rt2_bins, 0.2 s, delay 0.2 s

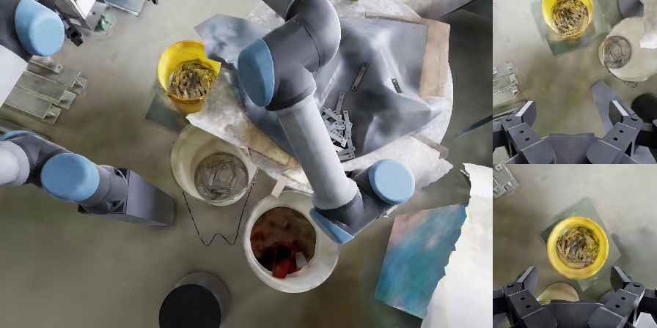R 621 219 121, 14 14 -98, 58 -82 -3, 85. L 337 400 330, 5 0 -100, -66 -75 -3, 85. Camera -157 -30 1033, 24 -1 -97, 1 -100 1

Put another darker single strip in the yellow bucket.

0 128 128 128 128 128 128 0 128 128 128 128 128 128 0
